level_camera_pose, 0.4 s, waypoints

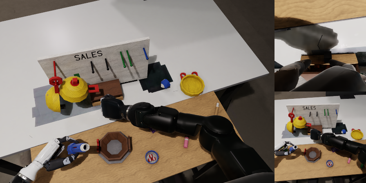R -102 823 410, -8 85 51, -99 0 -16, 33, tips -31 82 170, -32 137 177, -32 98 117, -52 101 114, -69 103 109. L -199 743 210, 90 37 22, -11 -30 95, 26, tips -7 88 173, -7 136 184, 6 98 122, 25 101 123, 44 103 122. Camera 862, 0 87 50, 100 0 0
R474706353492585551401500484033t500500500i500500500m500500500r500500500l500500500 L450686302590537522489470595026t500500500i500500500m500500500r500500500l500500500

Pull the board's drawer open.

R470711357492585552401500484040t500501500 L450686302590537522489470595000
